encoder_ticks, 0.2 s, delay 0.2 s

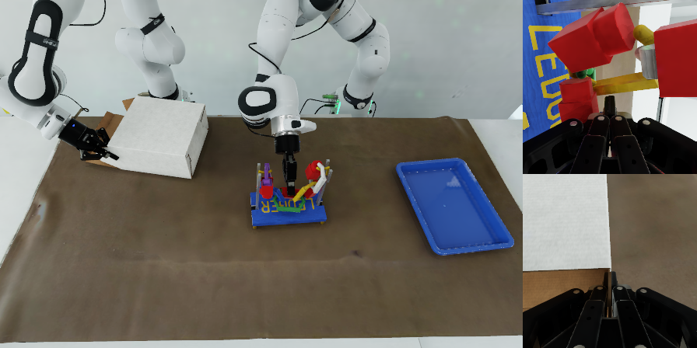R joints -16 -4 -20 -142 46 110 -140, 399 -495 73, 16 72 -68, 98 -21 0, 4. L joints 72 -50 -116 -105 -147 200 -6, 563 68 113, 87 6 -50, 50 1 87, 0. Camera 1041 -46 876, -58 3 -82, 2 100 2
1867,2003,1818,428,2567,3300,458,4,2864,1479,729,853,376,4319,1982,0

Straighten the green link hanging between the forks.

1867,2003,1818,428,2567,3300,458,0,2867,1479,724,857,374,4321,1972,0
